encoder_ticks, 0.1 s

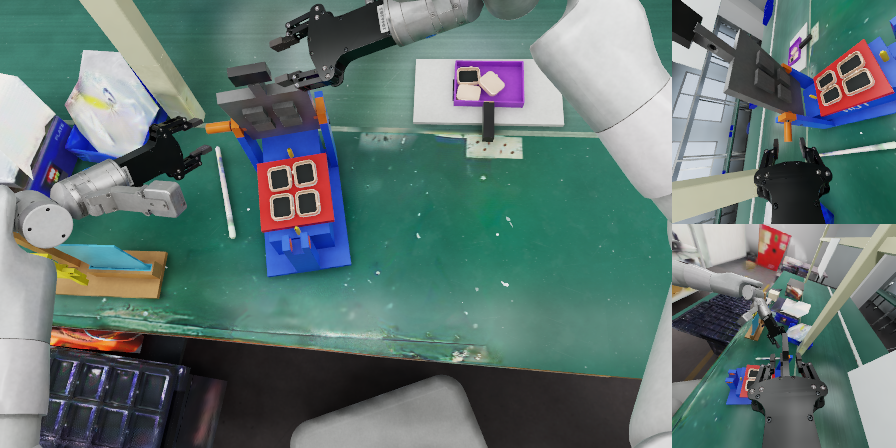R joints 69 45 -50 -78 41 18 60, 551 -71 381, 28 89 -36, 94 -18 28, 38. L joints -57 33 52 -56 4 -34 -41, 625 102 193, 44 -80 -41, -56 10 -82, 40. Camera 142 -60 857, 37 0 -93, -31 -94 -12
2834,2557,1476,1157,2519,2257,2735,38,1399,2419,2642,1415,2096,1658,1580,40

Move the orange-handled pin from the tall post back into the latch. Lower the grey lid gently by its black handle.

2833,2540,1470,1165,2518,2253,2721,26,1395,2402,2646,1434,2106,1656,1587,28
